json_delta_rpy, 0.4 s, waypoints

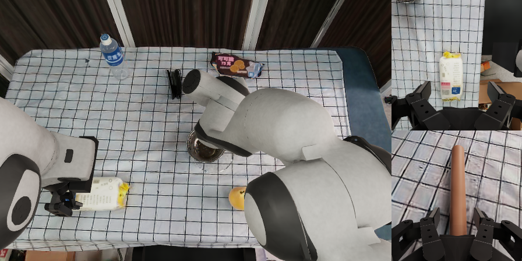R 650 -157 24, 14 -56 -81, -97 -26 1, 52. L 327 250 312, 0 0 -100, -100 -2 0, 85. Camera 202 -12 888, 40 3 -92, 3 -100 -2

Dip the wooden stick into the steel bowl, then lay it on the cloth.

{"right": {"position": {"x": 2.6, "y": -0.6, "z": 0.2}, "rotation": {"roll": -0.2, "pitch": -0.7, "yaw": 0.4}}}
